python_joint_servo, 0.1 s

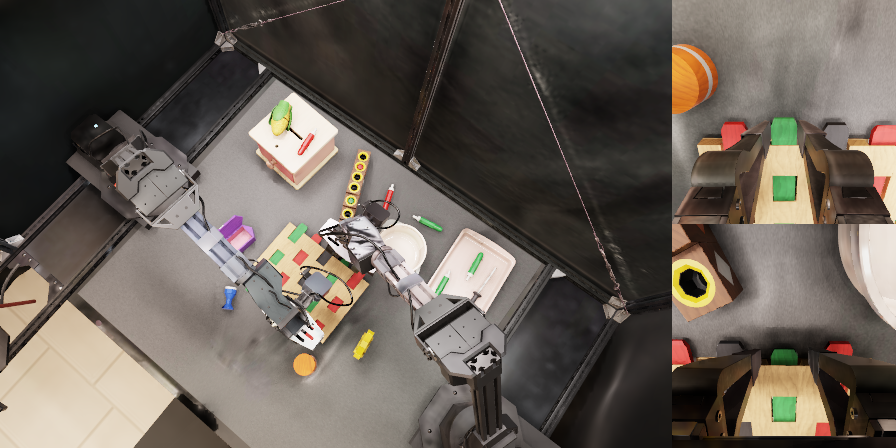R joints -20 30 3 5 57 68, 136 -38 17, -9 1 -100, -1 -100 -1, 37. L joints -7 38 -13 1 66 -95, -57 -36 18, 0 0 -100, 1 100 0, 22. Camera -63 -174 1107, 22 18 -96, 61 -79 -1
right.servo_j([-0.347, 0.526, 0.055, 0.089, 0.997, 1.181])
right.gripper.move(0.037)
left.servo_j([-0.114, 0.663, -0.235, 0.018, 1.149, -1.660])
left.gripper.move(0.022)

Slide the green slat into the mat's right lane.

right.servo_j([-0.347, 0.525, 0.057, 0.088, 0.998, 1.178])
left.servo_j([-0.107, 0.664, -0.229, 0.014, 1.141, -1.650])
left.gripper.move(0.000)
